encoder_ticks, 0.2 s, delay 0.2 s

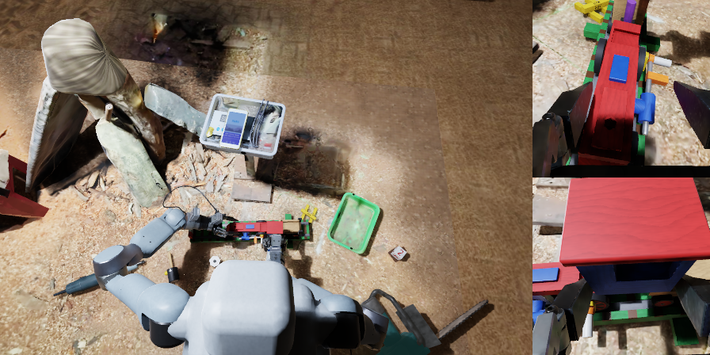R joints -67 60 -32 112 44 -10 64, 347 -58 183, 76 1 -65, 1 -100 -1, 64. L joints 29 -39 46 -67 -46 -16 52, 380 119 152, 4 -88 -48, -97 -15 21, 66. Camera 25 -30 1568, 40 1 -92, 3 -100 0
1286,2729,1680,3318,2552,1937,2779,64,2384,1601,2574,1285,1520,1863,2643,66

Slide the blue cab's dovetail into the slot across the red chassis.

1290,2786,1669,3270,2566,1918,2793,23,2368,1560,2584,1369,1619,1731,2639,66
